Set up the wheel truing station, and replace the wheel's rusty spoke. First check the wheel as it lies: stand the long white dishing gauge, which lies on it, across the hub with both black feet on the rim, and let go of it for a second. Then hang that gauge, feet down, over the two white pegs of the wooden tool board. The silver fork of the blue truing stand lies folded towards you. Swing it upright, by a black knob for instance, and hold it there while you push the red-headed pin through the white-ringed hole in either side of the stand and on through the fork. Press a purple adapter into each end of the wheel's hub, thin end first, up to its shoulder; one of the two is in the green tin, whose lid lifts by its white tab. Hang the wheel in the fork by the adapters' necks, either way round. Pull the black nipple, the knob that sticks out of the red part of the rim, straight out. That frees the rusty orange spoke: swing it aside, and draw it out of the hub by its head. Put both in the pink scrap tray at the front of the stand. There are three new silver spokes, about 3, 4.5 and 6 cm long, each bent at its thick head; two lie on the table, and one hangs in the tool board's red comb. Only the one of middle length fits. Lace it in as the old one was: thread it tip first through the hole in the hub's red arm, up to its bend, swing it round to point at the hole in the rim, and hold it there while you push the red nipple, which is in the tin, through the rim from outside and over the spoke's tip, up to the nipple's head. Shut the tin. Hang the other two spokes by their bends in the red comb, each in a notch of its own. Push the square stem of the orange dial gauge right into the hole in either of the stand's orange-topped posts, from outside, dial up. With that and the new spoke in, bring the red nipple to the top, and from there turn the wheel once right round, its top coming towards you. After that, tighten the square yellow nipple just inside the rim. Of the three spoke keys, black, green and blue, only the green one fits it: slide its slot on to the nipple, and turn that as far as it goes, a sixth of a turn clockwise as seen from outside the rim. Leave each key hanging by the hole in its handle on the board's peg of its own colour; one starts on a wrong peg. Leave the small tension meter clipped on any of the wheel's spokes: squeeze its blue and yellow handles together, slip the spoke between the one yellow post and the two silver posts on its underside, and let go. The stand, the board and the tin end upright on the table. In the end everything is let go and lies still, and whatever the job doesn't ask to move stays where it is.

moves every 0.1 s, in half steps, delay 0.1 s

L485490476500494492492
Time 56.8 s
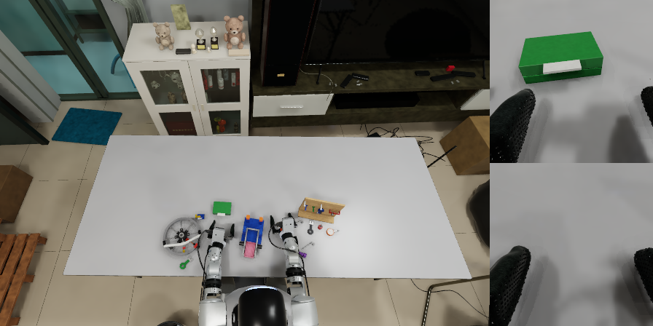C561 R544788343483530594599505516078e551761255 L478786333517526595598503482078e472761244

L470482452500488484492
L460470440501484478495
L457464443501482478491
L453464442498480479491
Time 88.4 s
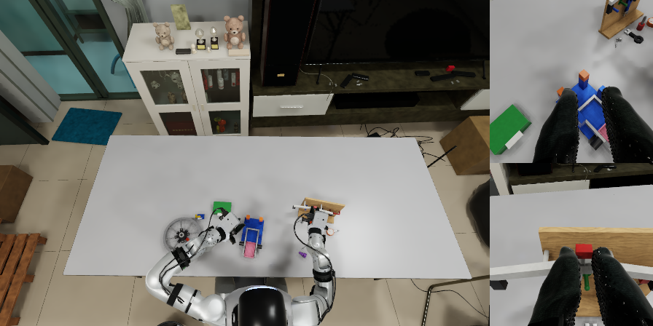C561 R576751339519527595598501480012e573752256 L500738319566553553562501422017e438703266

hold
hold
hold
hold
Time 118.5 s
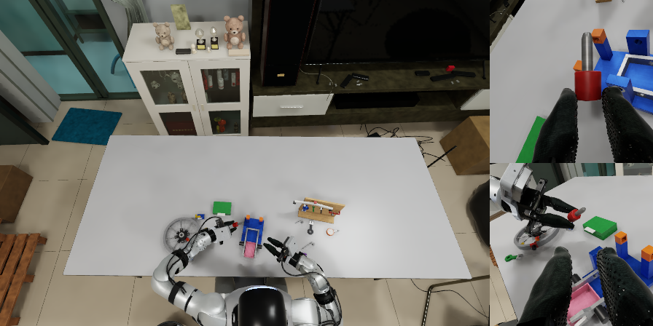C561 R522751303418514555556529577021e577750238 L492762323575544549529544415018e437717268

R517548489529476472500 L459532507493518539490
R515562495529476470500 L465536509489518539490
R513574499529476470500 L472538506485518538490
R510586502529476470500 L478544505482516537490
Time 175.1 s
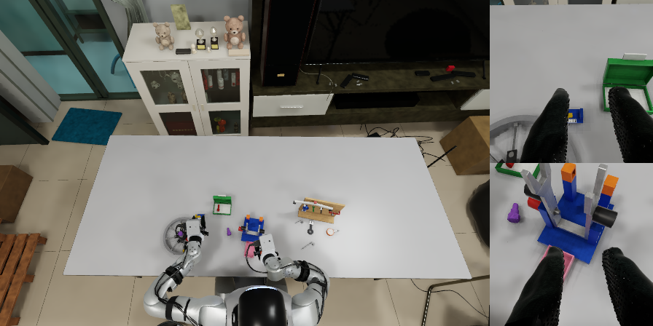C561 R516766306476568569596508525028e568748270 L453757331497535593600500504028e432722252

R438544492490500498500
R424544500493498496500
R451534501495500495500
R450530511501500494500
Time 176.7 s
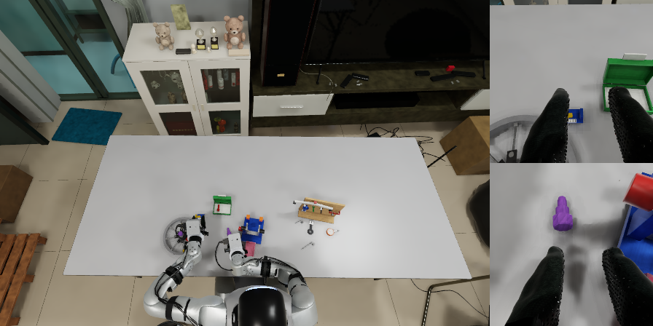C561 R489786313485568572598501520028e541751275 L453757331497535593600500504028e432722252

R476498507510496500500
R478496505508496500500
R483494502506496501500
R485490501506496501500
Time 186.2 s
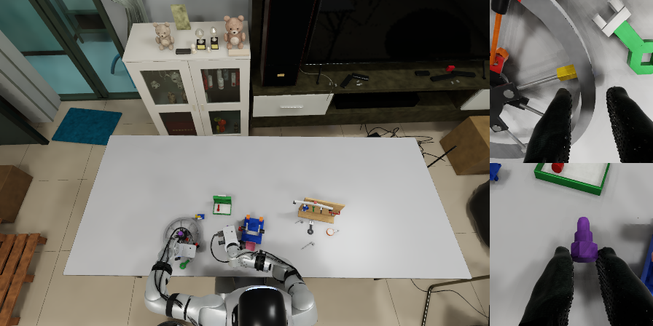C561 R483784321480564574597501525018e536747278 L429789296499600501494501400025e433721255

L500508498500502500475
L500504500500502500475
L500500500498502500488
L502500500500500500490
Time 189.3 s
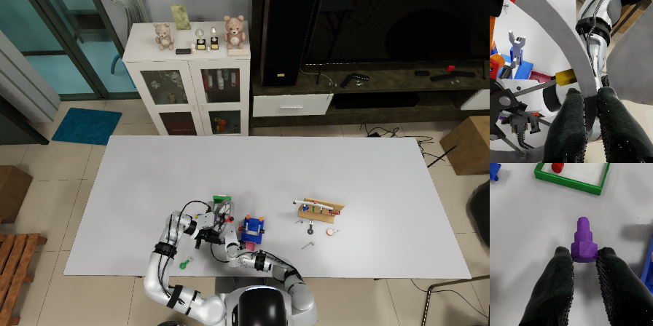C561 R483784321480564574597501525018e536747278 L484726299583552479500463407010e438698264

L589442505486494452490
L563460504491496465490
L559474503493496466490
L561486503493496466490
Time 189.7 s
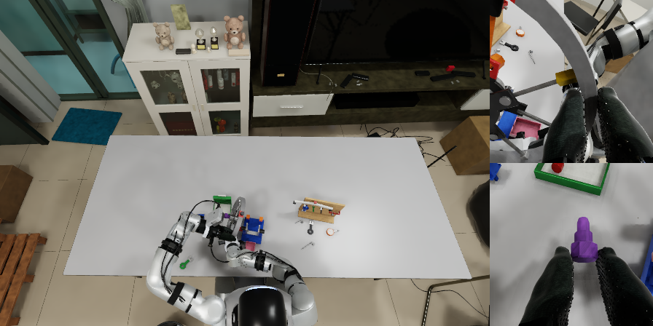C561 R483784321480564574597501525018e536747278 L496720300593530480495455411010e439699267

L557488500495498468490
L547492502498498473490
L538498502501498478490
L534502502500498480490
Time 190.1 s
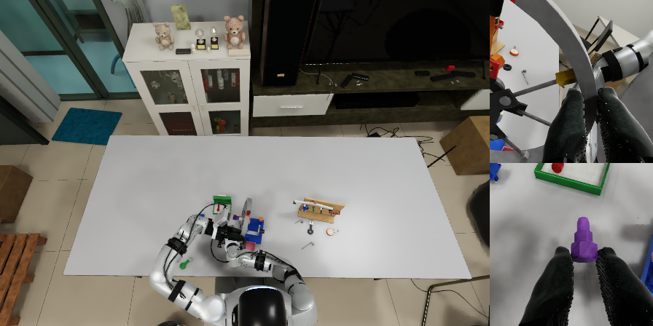C561 R483784321480564574597501525018e536747278 L504722300597516481491451413010e440703270

L528496502502500482490
L524494503503500484490e502528511
L522492503503500486490e500530508
L520490502505500487490
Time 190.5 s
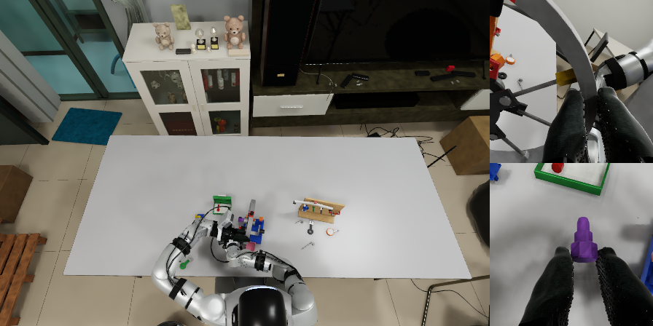C561 R483784321480564574597501525018e536747278 L508725301598508483489449415010e440707272

L518488502507500489490
L518490502505500489490
L515490499504502491490
L511486498504502491490
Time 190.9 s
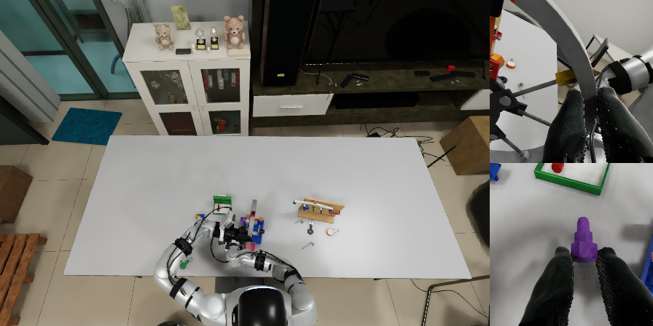C561 R483784321480564574597501525018e536747278 L510727301599505484489449415010e440710272

L506484499506502493490
L506484499506502493490
L506484501505502495490
L506484501503502495490
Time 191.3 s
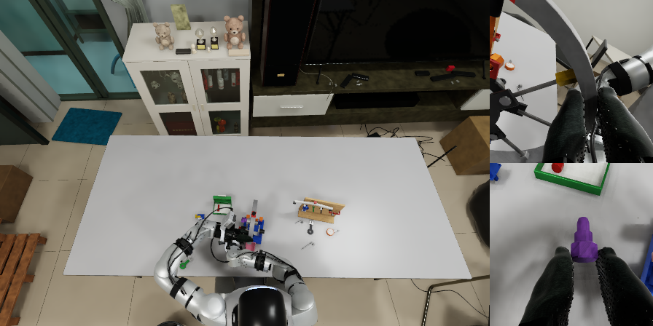C561 R483784321480564574597501525018e536747278 L510727301599503484488449415010e440711273

L504486501
L502488500
L502492500
hold
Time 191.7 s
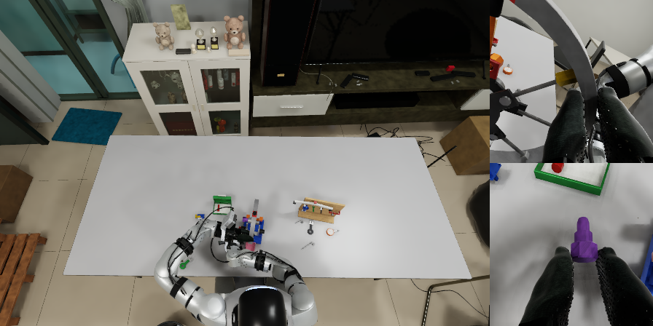C561 R483784321480564574597501525018e536747278 L511725301598502483486451414010e441711273

hold
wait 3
R518498482513492505490
R535498463525484510490
R542488450535476516490
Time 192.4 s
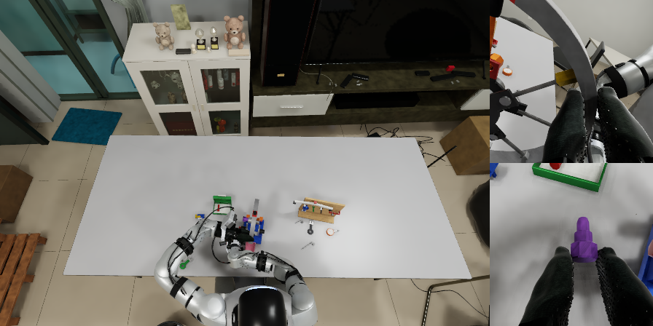C561 R486785320479563575596501527018e539748277 L511725301598501483486451414010e441711273

R533478446539472519490
R541474452539472519490
R545472455537470518490
R551462462532468513490
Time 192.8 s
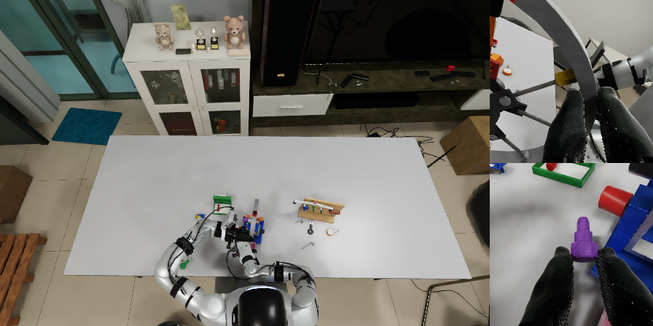C561 R496784312464544582592501539018e556751272 L511725301598501483486451414010e441711273

R554456469526466510490
R537458473517470508490
R550454478512468501490
R562442479511462496490
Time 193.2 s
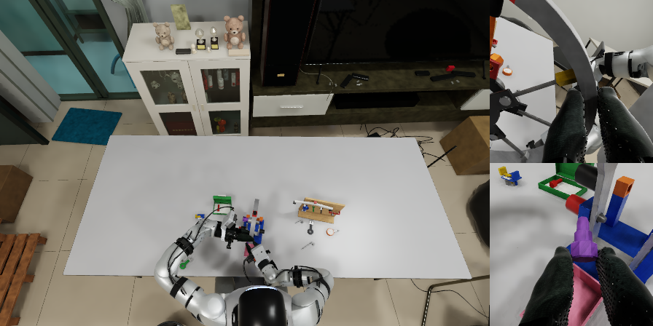C561 R506778309449532580584497555018e573744269 L511725301598501483486451414010e441711273

R581432487509460488490
R569428485503458488490
R558428488497458487490e553382454
R551432491491460486490e534392450
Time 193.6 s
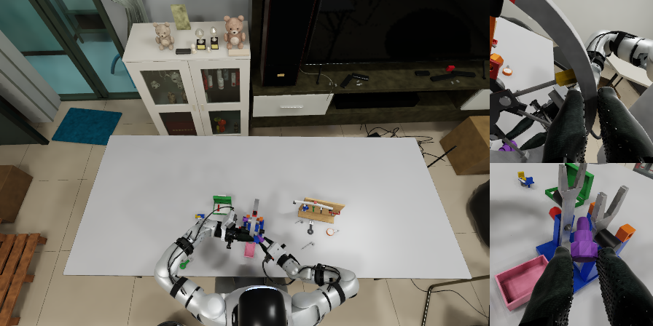C561 R521766308435533568568486572018e586725265 L511725301598501483486451414010e441711273

R538430504487462485490
R528432512485464482490
R513438513479466483490
R512442521478470481490
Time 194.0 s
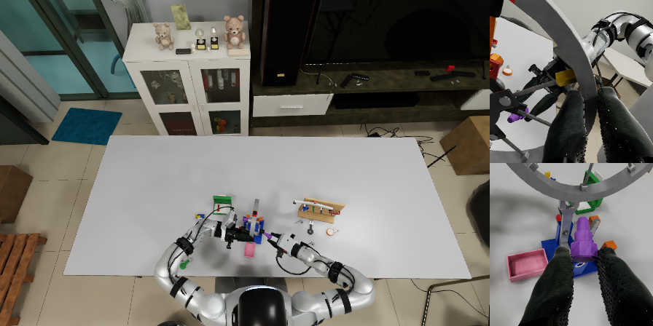C561 R526753309424543548546485587018e590709260 L511725301598501483486451414010e441711273

R505440526476472480490
R503440531474474480490
R499440533473476482490
R498438536473478482490
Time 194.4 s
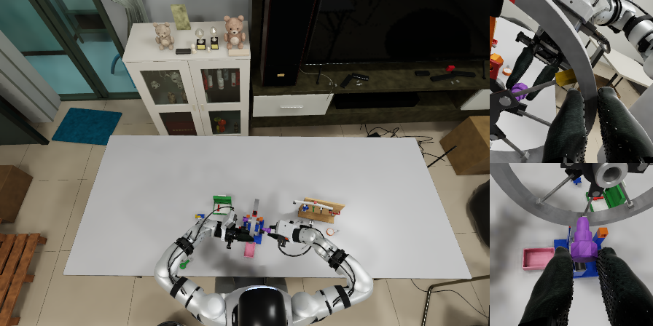C561 R524743312422557524524492597019e587705265 L511725301598501483486451414010e441711273

R504458528482490488490
R516478522493502494490
R518492512498508500490
R510490510
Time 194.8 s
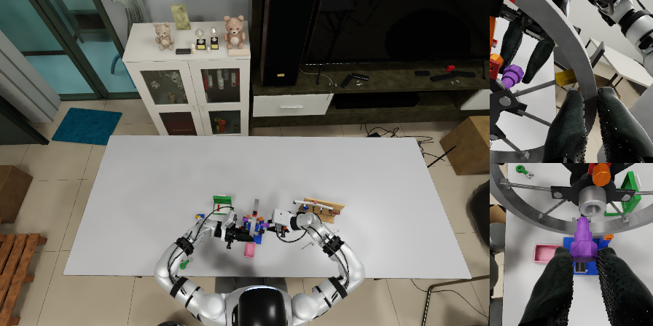C561 R523737315424565510514501599019e582702272 L511725301598501483486451414010e441711273

R510490512502506500490
R508490512503504503490
R506492510
R503494505
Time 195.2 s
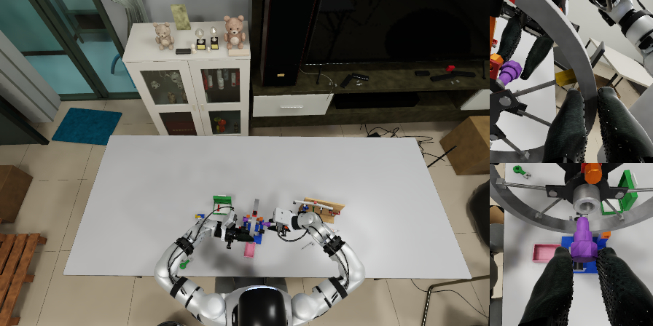C561 R524737316424564511516501599019e582702272 L511725301598501483486451414010e441711273

R501496504
hold
hold
hold
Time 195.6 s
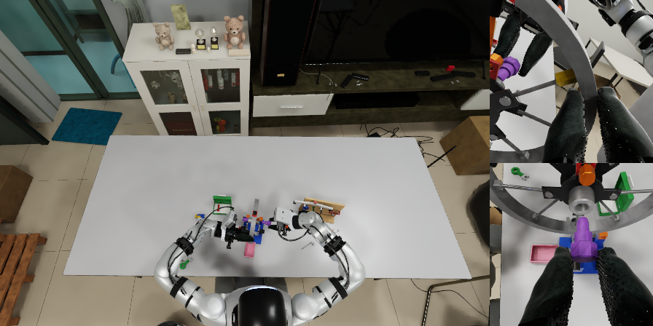C561 R524736316424564512517501599019e582703272 L511725301598501483486451414010e441711273

hold
R489500502502500502490
R481500502501500506490
R479500502501500506490
R480498500
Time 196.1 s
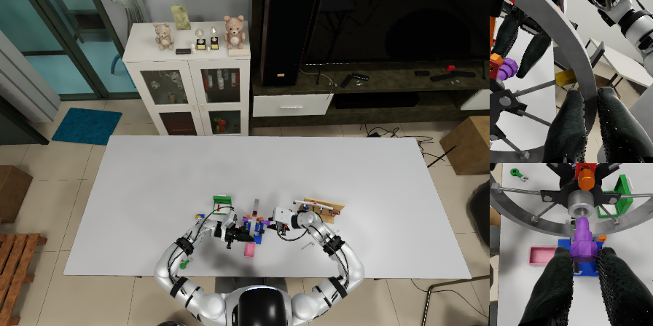C561 R523736317423563513516500599019e582703273 L511725301598501483486451414010e441711273

R480498500
R482500498
R482498498
R482498500
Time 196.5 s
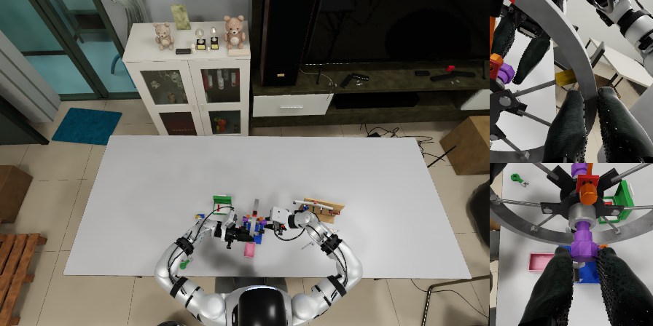C561 R520736317423562513516500599019e581703274 L511725301598501483486451414010e441711273

R482498500
R486498497
R489496495
R491496494
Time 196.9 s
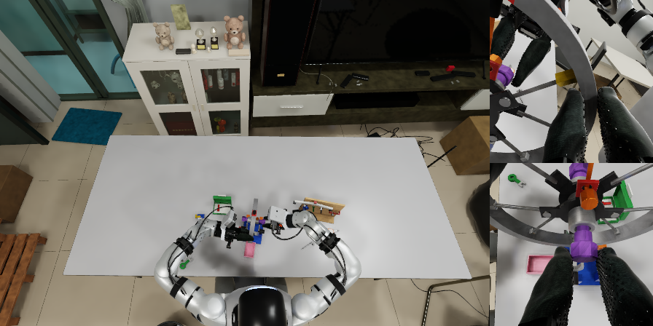C561 R519736318423563514517500598019e580703275 L511725302599502484487450414010e441711273

R491496494
R491496494
R491496494
R493496494
R495498497
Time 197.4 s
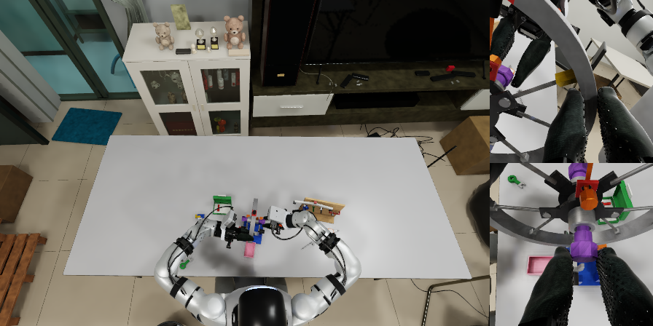C561 R518736318423562514518500598019e580703275 L511725302599502484487451414010e441711273

R495498497
R496498499
hold
hold
hold
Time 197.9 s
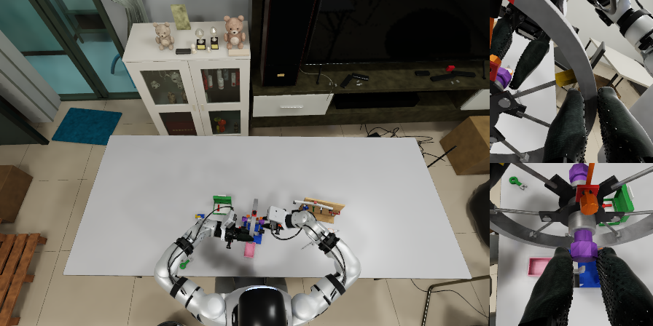C561 R518736318423562513517500598019e580703276 L511725301599501483486451414010e441711273

hold
R500500500500498500514
R500500500500498500511
R500500500500500500509
R511506507498506498500 L497502503
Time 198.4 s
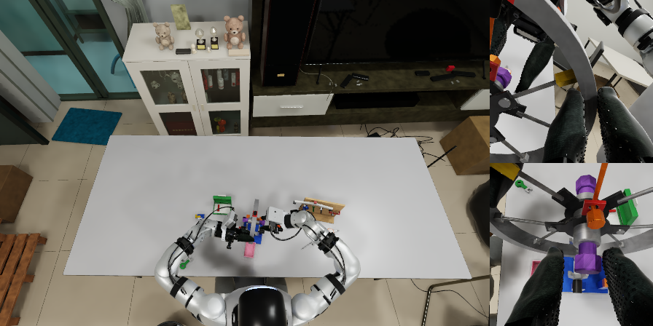C561 R516735317421561511514500599028e580703276 L511725301598501482485451414010e441711273

R509506504 L497502503
R507504504 L497502503
R518494500 L497502503
R529482498
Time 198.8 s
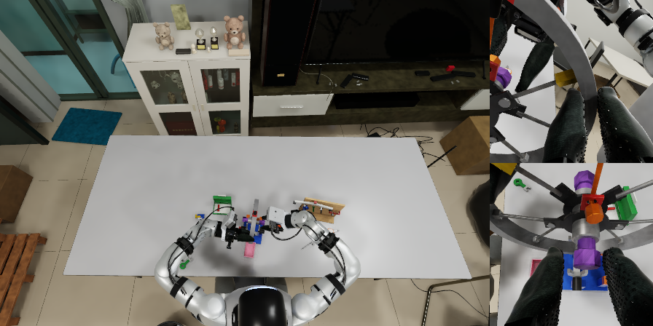C561 R517735317422561512516500599028e580703275 L511725301598501482485451414010e441711273

R538474494
R534472493
R523482497 L498524500
R511492498 L498546500500500498490
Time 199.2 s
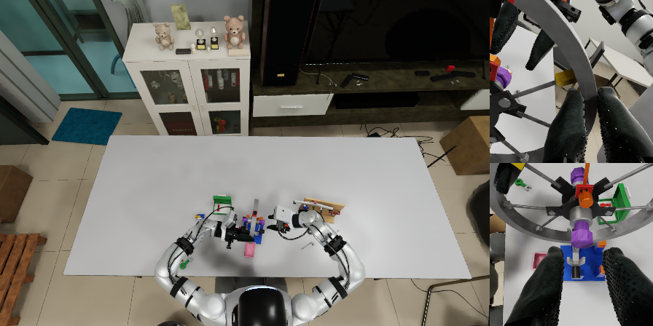C561 R523731316422561513517501599028e582701272 L511725301598501483485451414010e441712273

L500562500e503548505
L500564498502504498490e507552506
L500556500504504499490
L500544500506504499490
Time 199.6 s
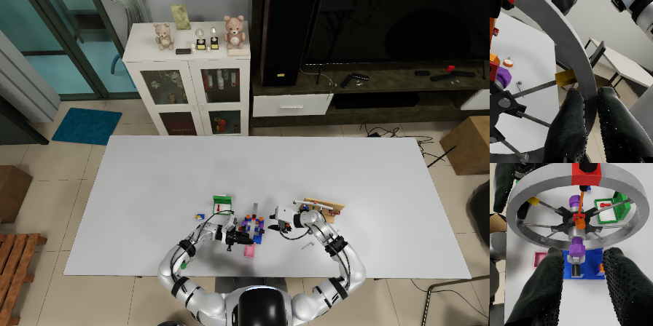C561 R524731316422561512517501599028e582701272 L511736301598500483485450415010e441718274

L500536500
L500524498
L501522496
L501522496
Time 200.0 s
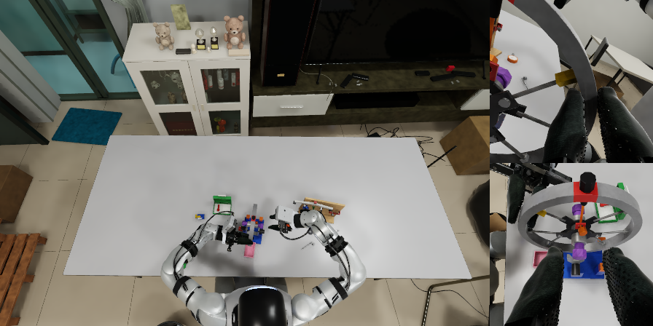C561 R524731316422561512516501599028e582701272 L511741302598500483485452414010e442722274

L501524494
L501522496500504498490
L501520494
L503520495
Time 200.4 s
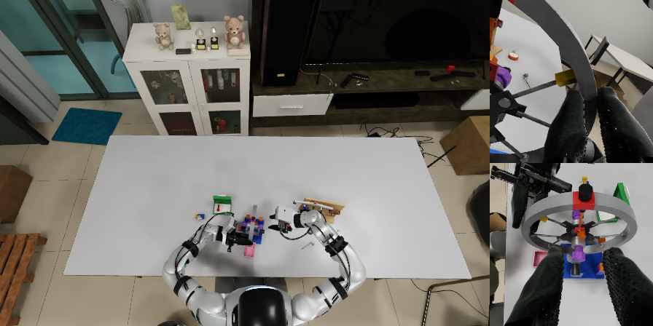C561 R524731316422561512516501599028e582701272 L511744302598500482484452414010e443724275

L501518494
L501512494
L501508494
L503504495
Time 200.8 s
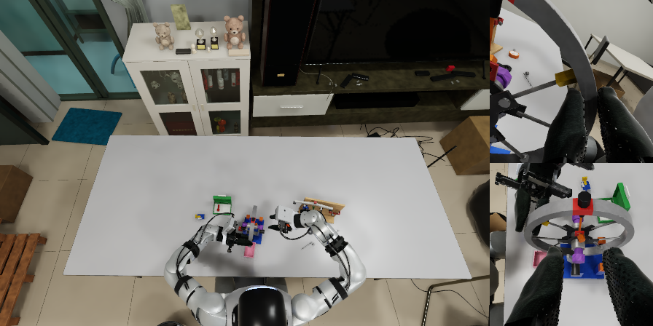C561 R524731316422561512516501599028e582701272 L511747302598499482484453413010e444726275

L503504495
L503504495
L502502492
L501502494
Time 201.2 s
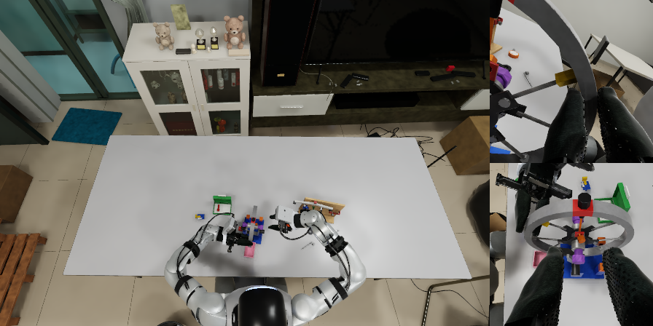C561 R524731316422561512516501599028e582701272 L511747302598499482483453414010e444726275

L501500496
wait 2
L502506498
L503514497500498500490
L502518498
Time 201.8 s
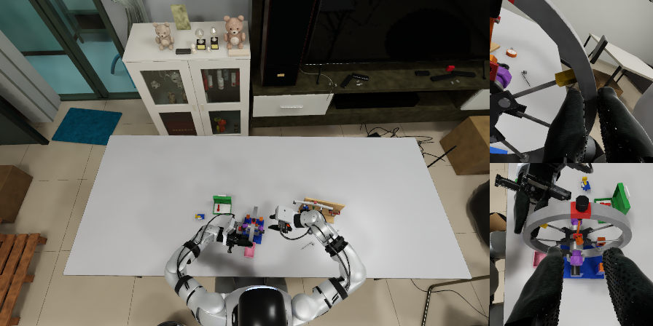C561 R524731316422561512516501599028e582701272 L511748301598499481482452414010e444726275

L500518502
L499516504
L499518504
L500518502
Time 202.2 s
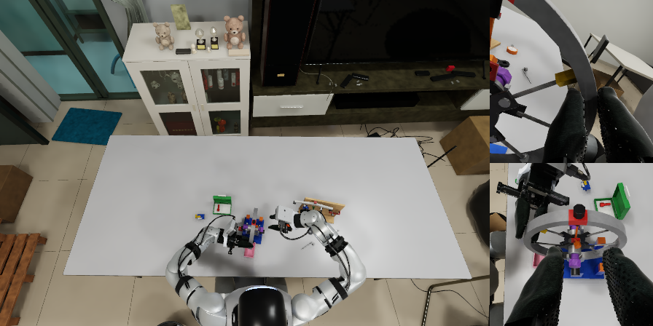C561 R524731316422561512516501599028e582701272 L511751300598499481483452414010e445728275

L500518502
L498512502
L498508502
L498504500
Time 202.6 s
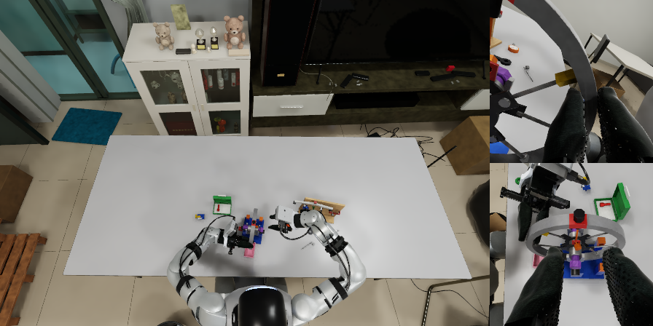C561 R524731316422561512516501599028e582701272 L511752301598499481483453414010e446730275

L500504500
L500504500498500500514
L500504500498500500511
L498504502498500502508
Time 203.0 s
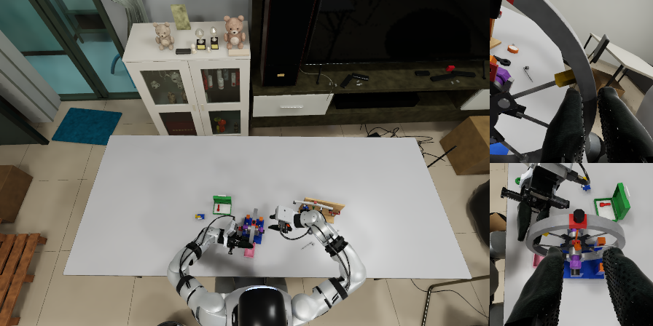C561 R524731316422561512516501599028e582701272 L511752300598498481482453413016e446730275

L498504502
hold
hold
hold
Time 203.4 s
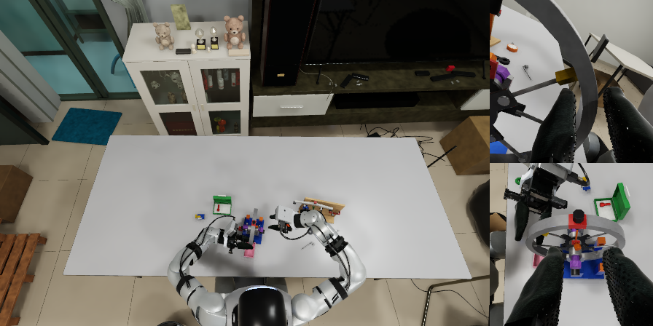C561 R524731316422561512516501599028e582702272 L511753300598499481483452414020e446730275

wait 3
R495528503501494515500 L478500505
R492556507502490527500 L455500510
R492550508505492526500 L459498509
R490550510506490528500 L468478505511500505500
R490558510507488534500 L475456501520502511500
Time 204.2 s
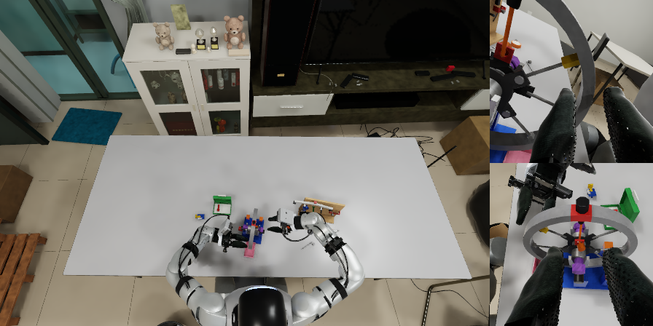C561 R523739317414551509512503599028e583708272 L505753302598500482484452414020e444728274

R492552507504490528500 L482458500520504511500
R494548509508490528494 L495456495521506515500
R494558509505488532494 L499450494525506518500
R494552507504490528500 L499456496521504515500
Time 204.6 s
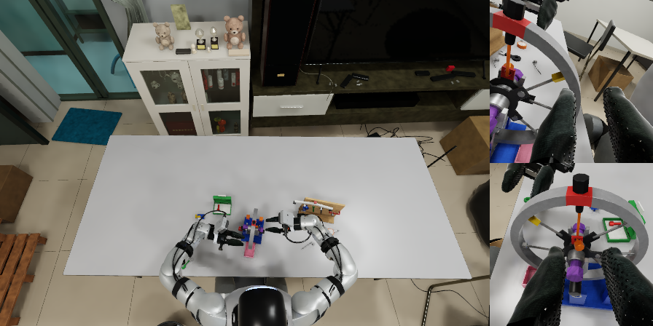C561 R521749318406534504505503600025e582717274 L502745302598510481486462409020e441721273

R502522509505498513500 L504462501521506515500
R505500503 L504460509525506518500
L505460524532506523500
L507472534532506523500
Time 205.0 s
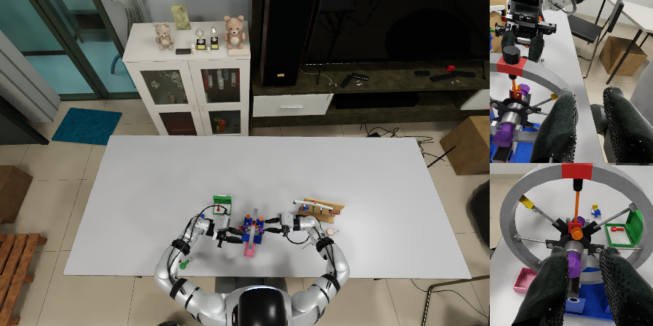C561 R521754319403526503503501600023e579725276 L502738303595524481487474404020e440714272

R499500496 L510486545532504523500
L510496549528502521500
L508500545523502517500
L505500540517502514505
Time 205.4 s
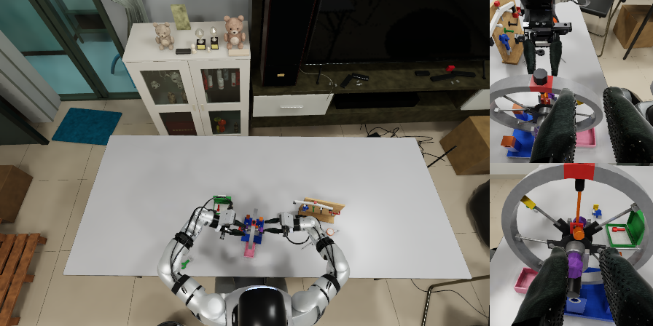C561 R521754319403526502503501600023e579725276 L504735310590539483486489402020e443710276

L503500533516502512500
L502502527512500509500
L503500521511500507500
L504500519511502507500
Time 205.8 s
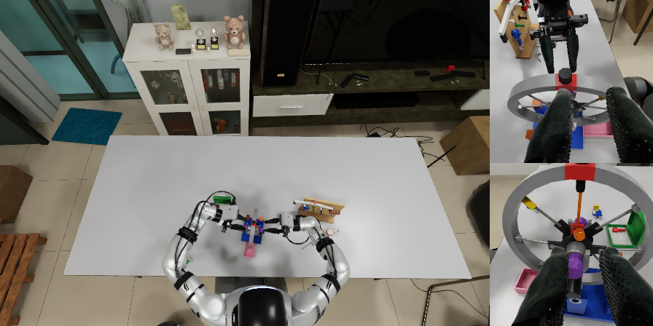C561 R521754319403525502503501600023e579725276 L505735315587546485485496401024e447709280

L504498519511502507500
L504500519511502507500
L503498515507502504500
L502498509505500503500
